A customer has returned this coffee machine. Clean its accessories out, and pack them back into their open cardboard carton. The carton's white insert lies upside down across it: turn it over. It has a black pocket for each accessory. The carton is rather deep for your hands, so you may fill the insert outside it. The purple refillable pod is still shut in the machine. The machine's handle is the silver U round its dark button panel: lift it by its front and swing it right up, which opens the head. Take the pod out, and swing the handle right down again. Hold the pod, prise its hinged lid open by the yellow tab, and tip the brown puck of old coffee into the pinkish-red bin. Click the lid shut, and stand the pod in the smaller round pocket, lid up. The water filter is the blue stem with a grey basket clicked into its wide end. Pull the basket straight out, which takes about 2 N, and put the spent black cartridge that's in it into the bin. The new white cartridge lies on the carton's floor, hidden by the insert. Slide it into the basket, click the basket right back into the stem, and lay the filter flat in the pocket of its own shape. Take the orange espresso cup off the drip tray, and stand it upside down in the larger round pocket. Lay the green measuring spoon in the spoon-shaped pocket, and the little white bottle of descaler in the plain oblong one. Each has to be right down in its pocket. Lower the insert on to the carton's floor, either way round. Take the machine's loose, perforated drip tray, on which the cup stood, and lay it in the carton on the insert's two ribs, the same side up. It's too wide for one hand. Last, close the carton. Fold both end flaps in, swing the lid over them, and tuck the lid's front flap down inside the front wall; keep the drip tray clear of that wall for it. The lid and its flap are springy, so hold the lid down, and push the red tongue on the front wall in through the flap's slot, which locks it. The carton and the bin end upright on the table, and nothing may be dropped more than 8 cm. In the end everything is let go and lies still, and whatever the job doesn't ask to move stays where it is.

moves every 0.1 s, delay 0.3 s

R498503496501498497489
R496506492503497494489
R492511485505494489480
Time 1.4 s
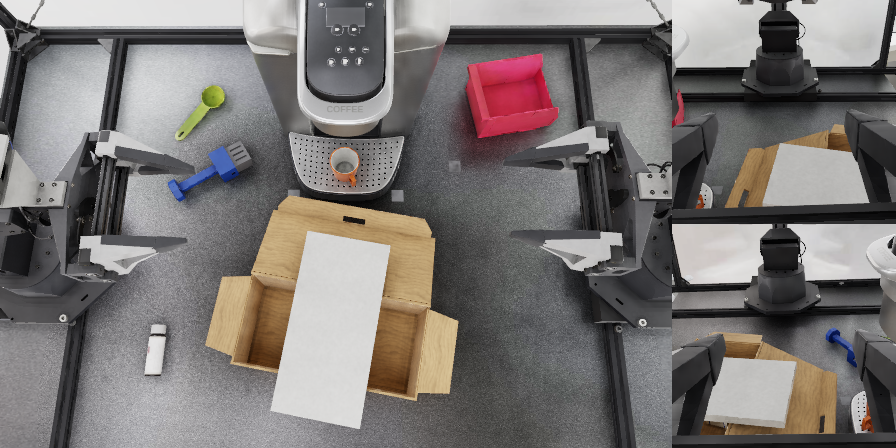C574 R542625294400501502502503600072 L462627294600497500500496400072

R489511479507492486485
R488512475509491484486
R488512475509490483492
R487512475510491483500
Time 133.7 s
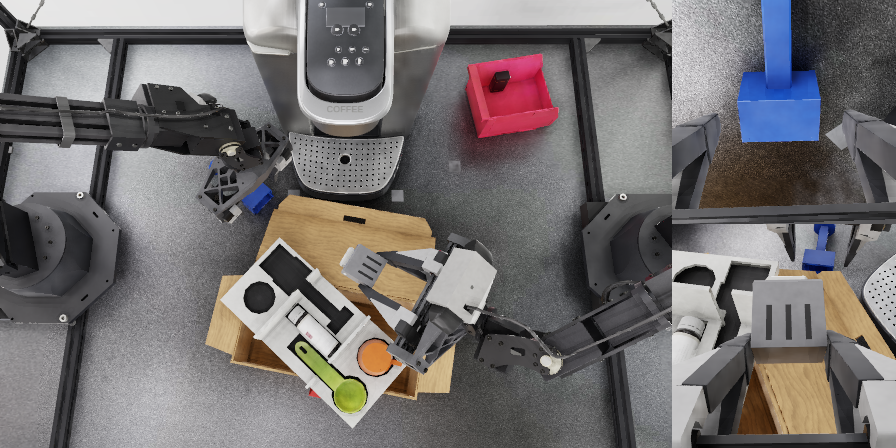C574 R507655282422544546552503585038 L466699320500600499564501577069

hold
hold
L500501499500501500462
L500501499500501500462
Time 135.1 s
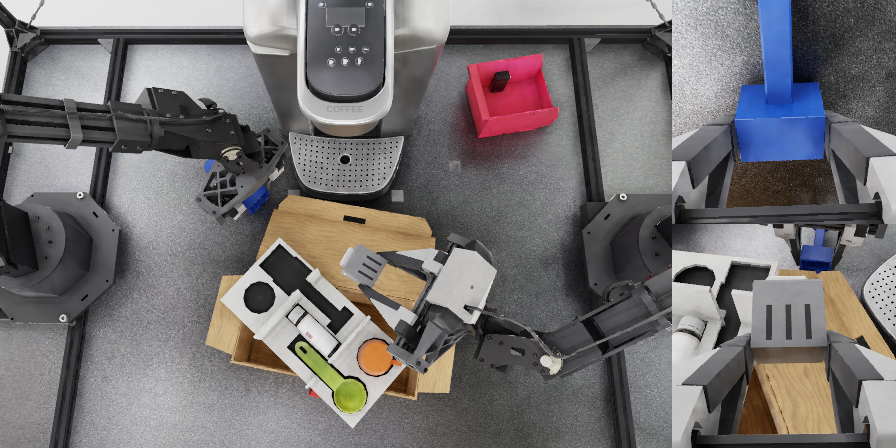C574 R507655282422544546552503585038 L464698319497600498564503576044

L501449468501496496490
L509451464500497496490
L521451466500498496490
L530450467500498495490
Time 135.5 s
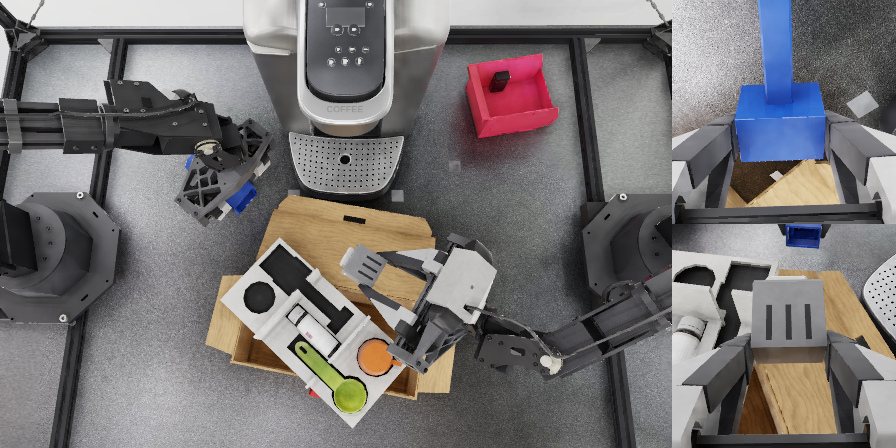C574 R507655282422544546552503585038 L461682313498600499559502580044

L537453469500496496490
L541455470500494497490
L541465476500494498490
L540472481500494499490
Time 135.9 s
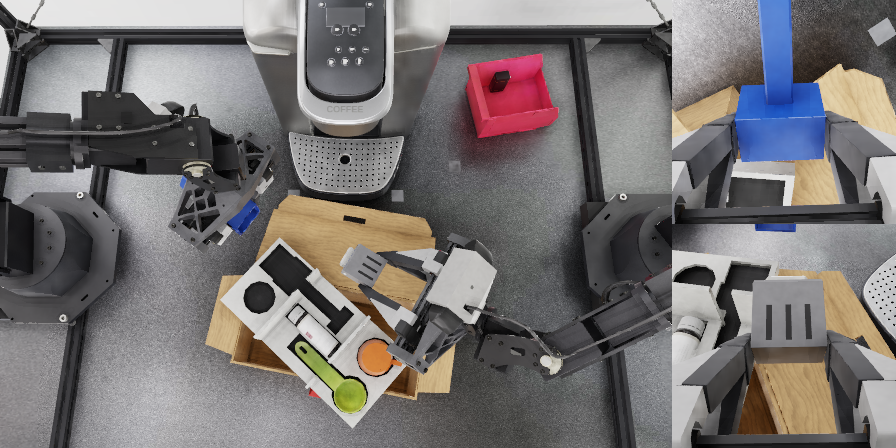C574 R507655282422544546552503585038 L469667301501600499556500583044

L537478485500494499490
L533482487500494499490
L528486488500496499490
L524489490500496499490
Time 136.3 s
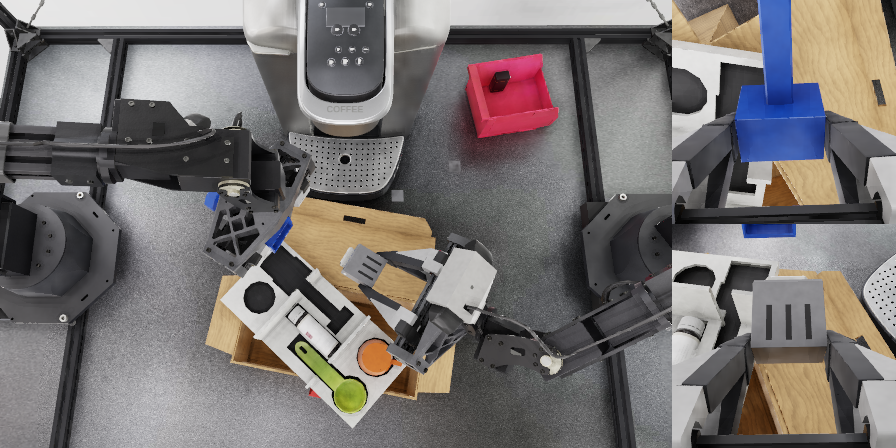C574 R507655282422544546552503585038 L482658294501600499549500587044

L521490492500497499490
L517490494
L512491495500498498490
L511492495
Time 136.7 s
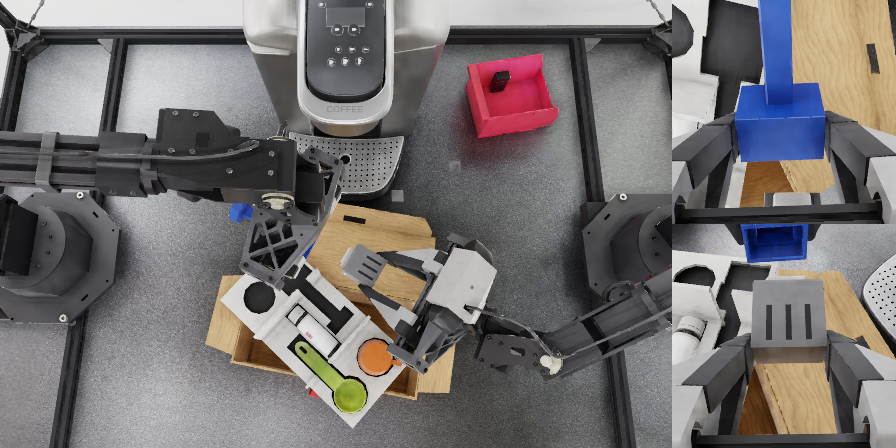C574 R507655282422544546552503585038 L490656291499600499545501589044

L511493495500498499490
L511492494
L511492494
L511491495500499498490
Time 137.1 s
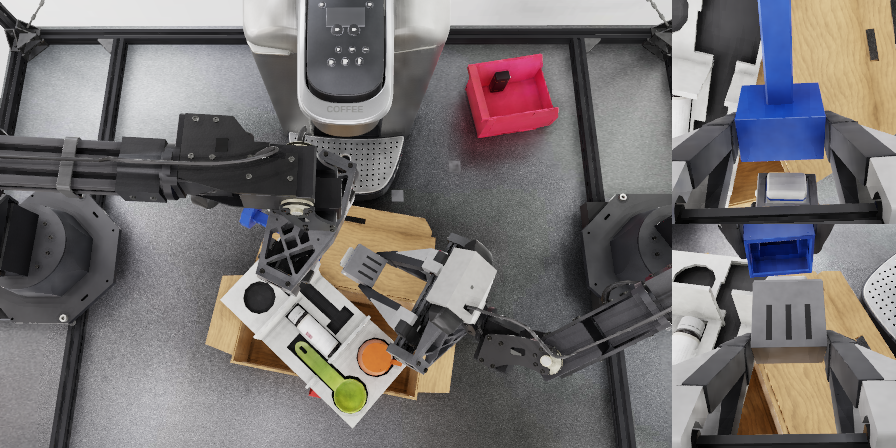C574 R507655282422544546552503585038 L493656289499600499543501590044

L509492496
L506492497
L504492498
L504492498
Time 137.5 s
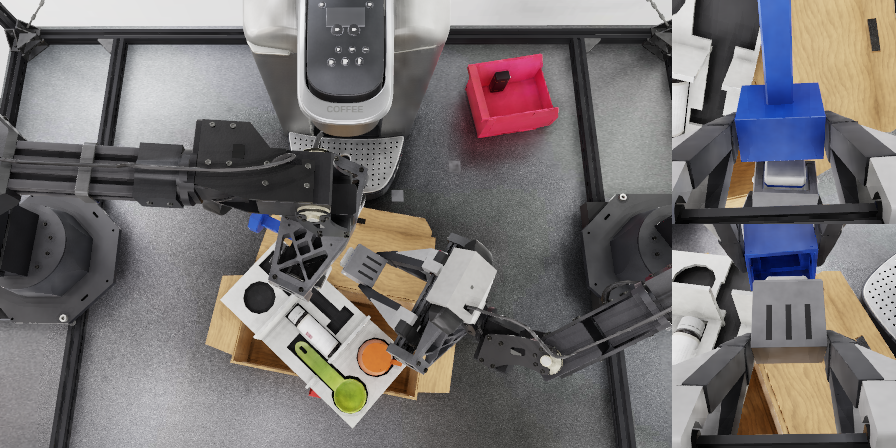C574 R507655282422544546552503585038 L495656288498600499542501591044

L504492498
L504492498
L503493499
L501496499
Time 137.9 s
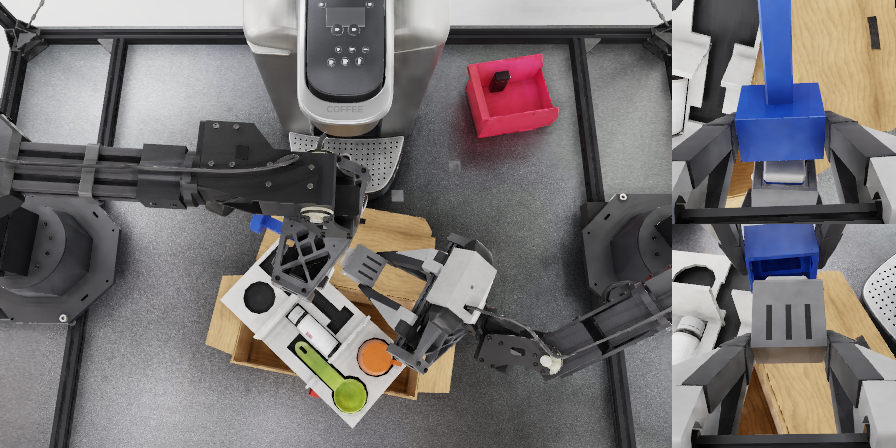C574 R507655282422544546552503585038 L496656288498600499542501591044

L501497499
L500498500
hold
hold
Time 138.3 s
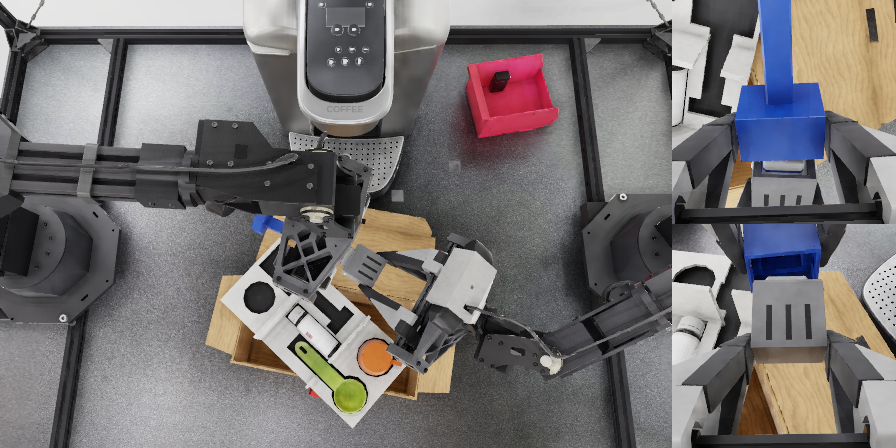C574 R507655282422544546552503585038 L497655288499600499542501591044

hold
R497500502501499501490
R494499505502499502490
R493499506
R493502508
R492504506
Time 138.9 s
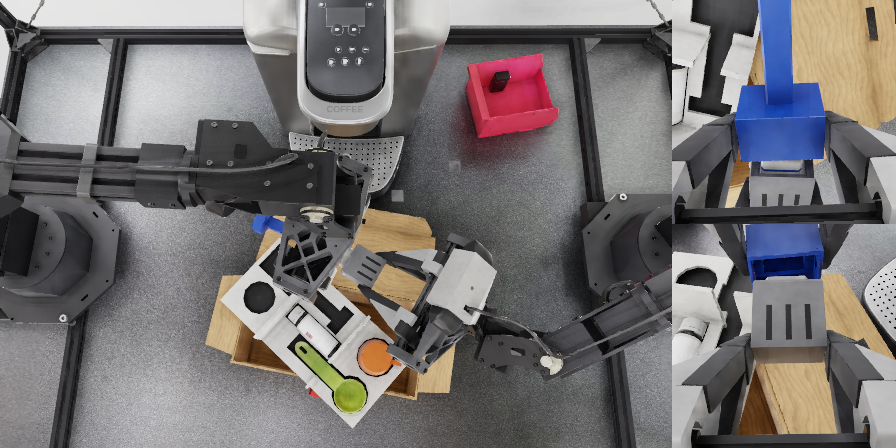C574 R506654281421542545550503586038 L497654288499600499542501591044

R491503505
R493502503
R495503501
R495503499
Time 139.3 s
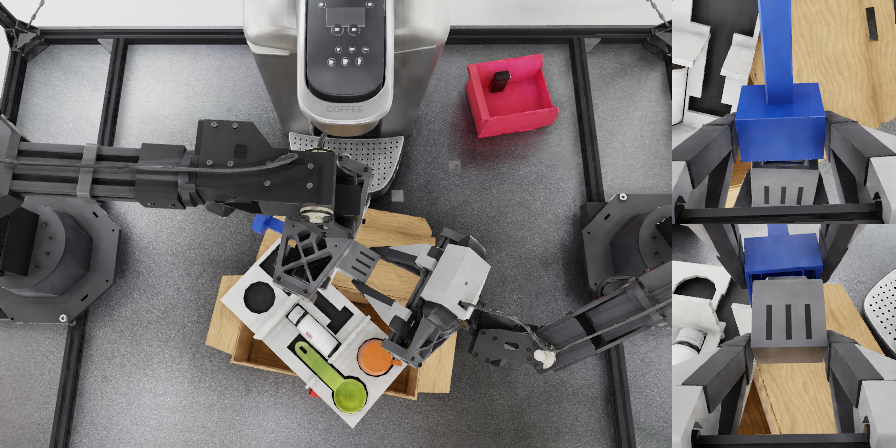C574 R505654283421541545550502586038 L497654288500600499542501591044

R495504499
R496504499
R496505498
R497505499
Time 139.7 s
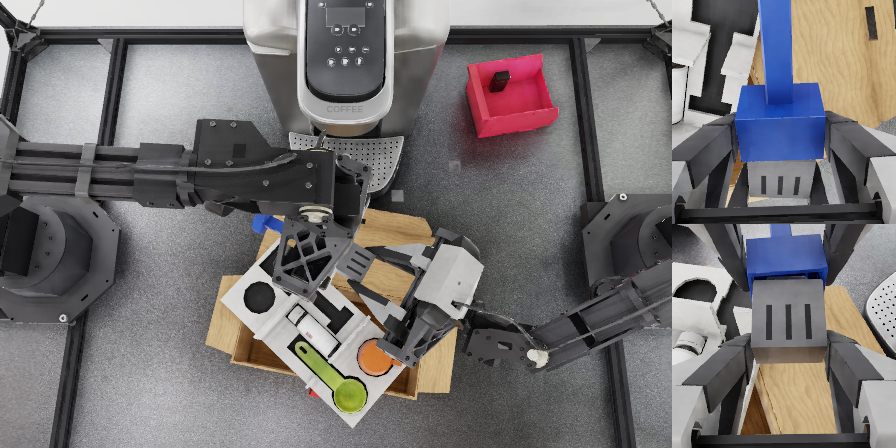C574 R504655283421541545551502586038 L497654288500600499542501591044

R497504499
R497504500499499498490
R497502501498497496490
R497501502497496494490
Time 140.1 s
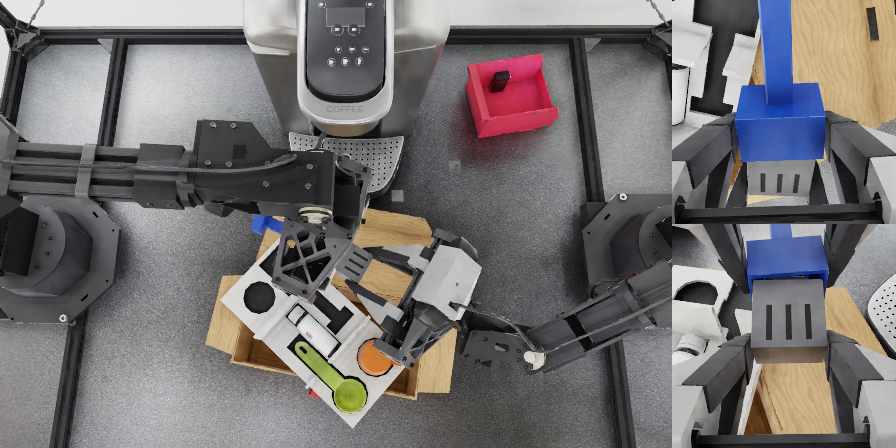C574 R503655283421541546551502586038 L496654287499600499542501591044

R497500504496495493490
R496500504496496494490 L501499502
R496500503496496494490
R496500504497498496490
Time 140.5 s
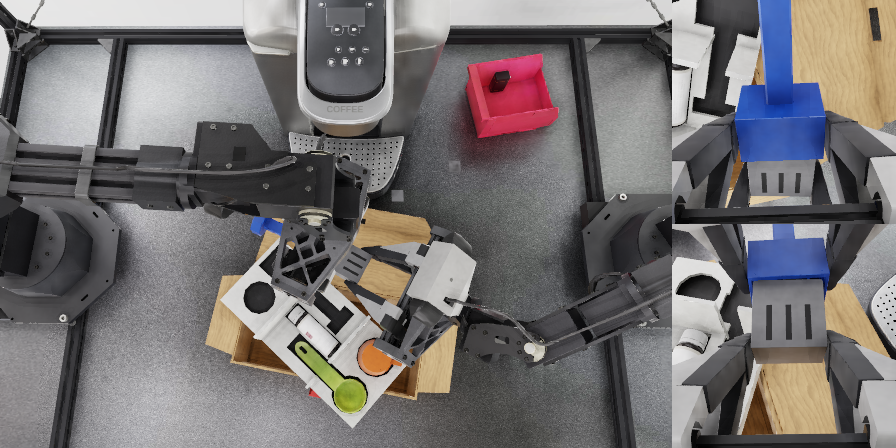C574 R503655283421546541547501588038 L496654287499600499542501591044

R495501505497499498490
R495501504
R497501503
R498501502
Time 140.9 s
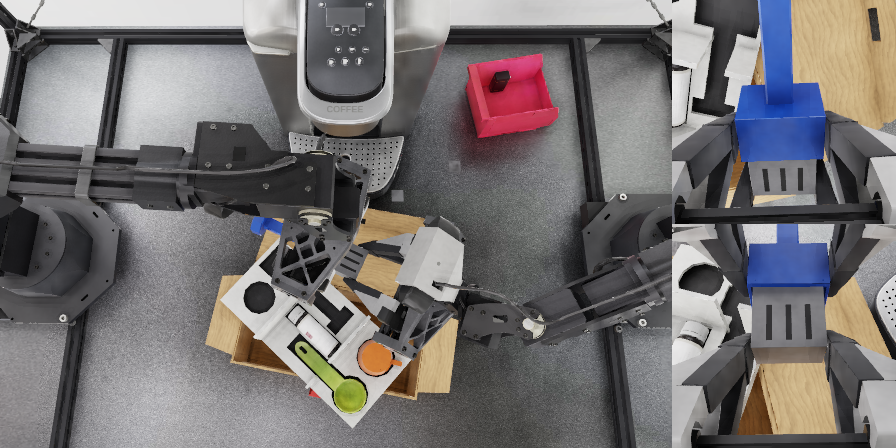C574 R502654284422551537543501590038 L496654287499600500542501591044

R498501501
R499501501
R498501501
R499501501
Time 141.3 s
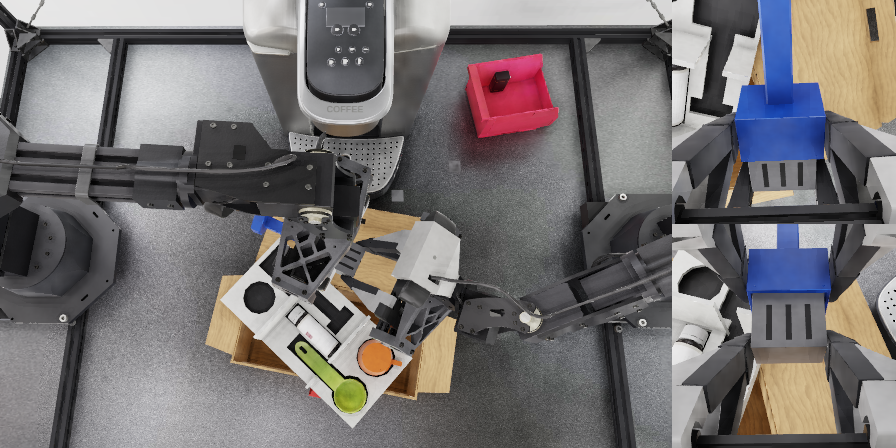C574 R502654284422552536543502590037 L496654288499600500542501591044

hold
hold
hold
hold
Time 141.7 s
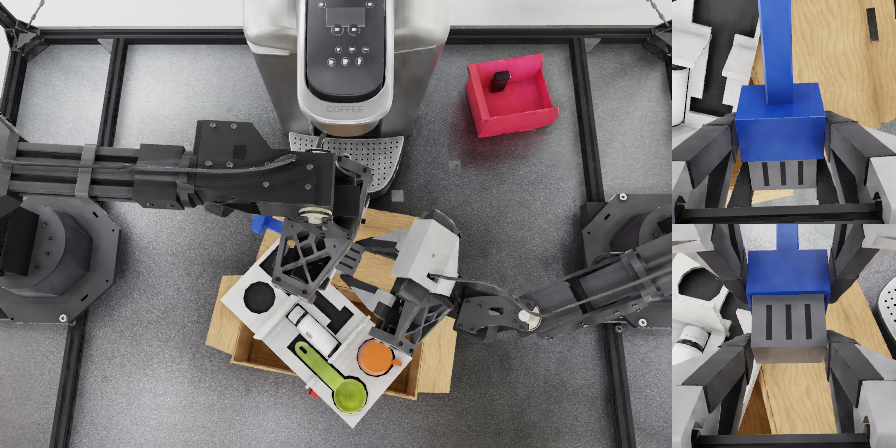C574 R501654285423552536544503590037 L496654288499600499542501591044

hold
R499501500501500500523
R500501501500500500523
R500500500500500500516
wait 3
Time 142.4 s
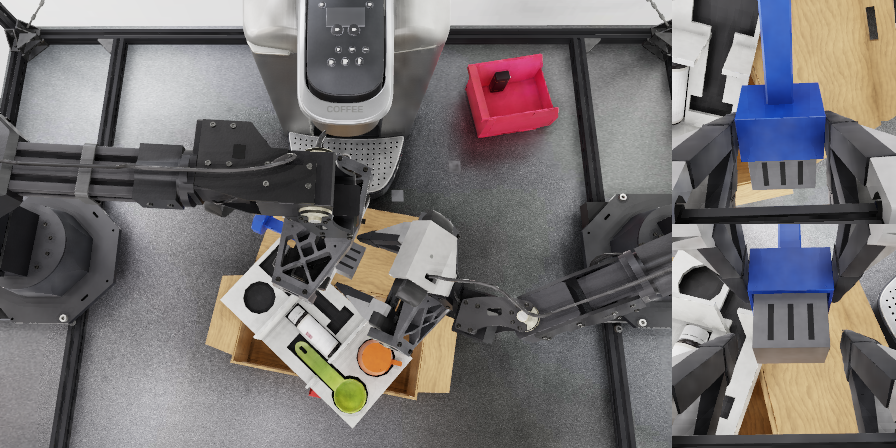C574 R501655284423552536543502590059 L497654288500600499542501591044

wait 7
R509494496
R517488492
R527483489501496498493 L491500504
R534484486501492495493 L482499508
R530489494501487493484 L482485508
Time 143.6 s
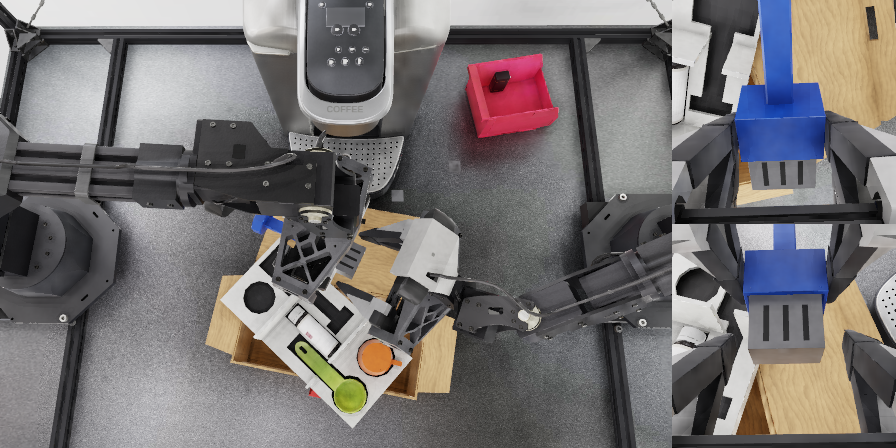C574 R503653285423552537545503589060 L497654288500600499542501591044

R525495501501484491488 L487472507
R516501502500488493494 L491476503
R515501506501488495492 L496477501
R518501506503483495492 L499479500
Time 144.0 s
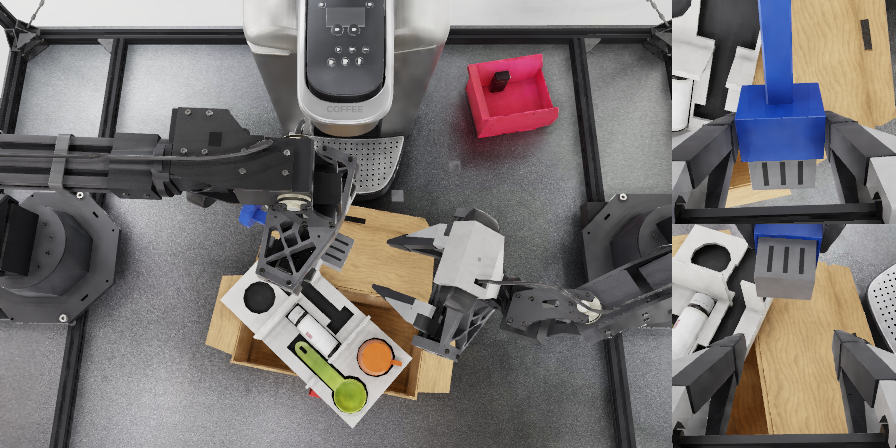C574 R512647282422557527530496595042 L492650290500600499541501591044

R520498510504481497494 L500485500500523500490
R519498512504481500500 L501492501500546500490
R518497512506482504500 L501498500501558500490
R516496513507484508500 L501500500501560501490
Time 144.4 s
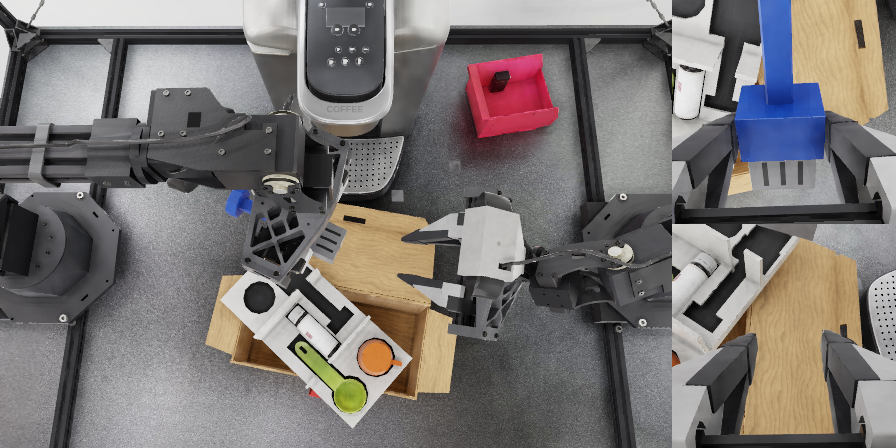C574 R518645284421560515510489599034 L491642290500600499550501587044

R514495513510487510500 L501501500501560501490
R511495514511489511500 L501501500501560501490
R509495514513491511500 L502502500501560500490
R507496516513494511500 L502503499501561500490
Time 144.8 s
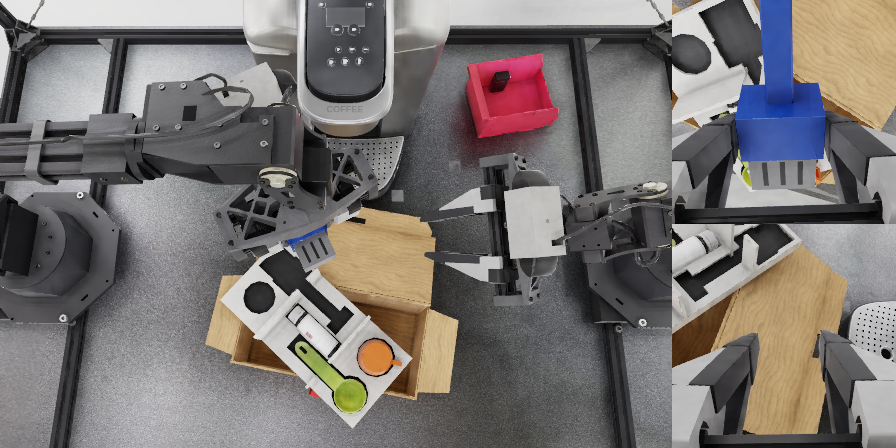C574 R524642290415552504490476597033 L490641290500600499596501527044

R505496516515496511500 L502503499502561500490
R504496515516496511500 L501503500502561501490
R502496515518497510500 L501503500502560501490
R501496516518499510500 L501503499502560501490
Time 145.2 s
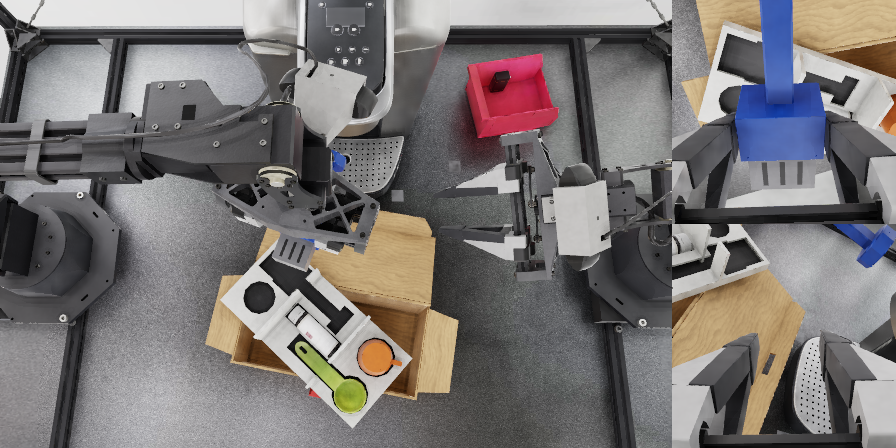C574 R527638296408538505486455588033 L490641290500600499586500449044

R498497515518500509500 L501503499502561501490
R496496516516502509500 L501503498501561501490
R493498516515503507500 L501503498501561501490
R491500516516504506500 L501503498501561501490
